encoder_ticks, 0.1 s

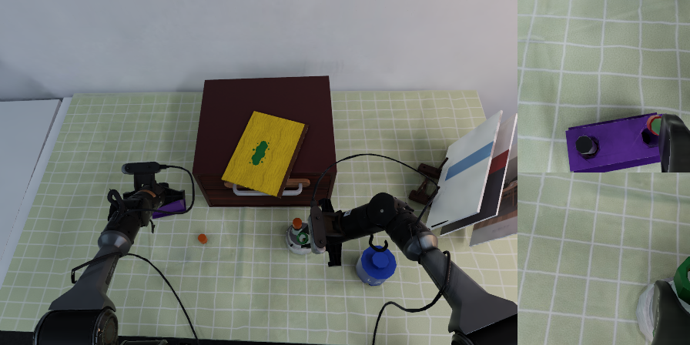R joints 23 89 -61 48 56 -105, 257 -39 165, 0 63 -77, 99 13 11, 24. L joints 4 86 -52 0 21 -2, 387 329 139, 64 6 -76, 8 -100 -2, 11. Camera 3 -11 945, 47 10 -88, 7 -99 -8
2311,3056,1356,2593,2691,858,24,2089,3028,1459,2052,2285,2029,11

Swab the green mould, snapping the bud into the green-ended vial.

2311,3056,1356,2593,2691,858,0,2088,3037,1496,2056,2246,2025,0
